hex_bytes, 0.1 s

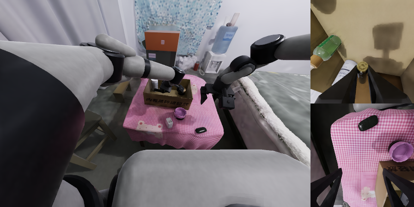R 270 329 319, 1 100 1, -98 1 18, 79. L 52 402 514, -25 90 36, -32 27 -91, 20. Base. Camera 461, -1 72 70, 100 1 0

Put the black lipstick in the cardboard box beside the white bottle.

8008008008008008001AA80D7FF82380C7F37F6FFF800800800
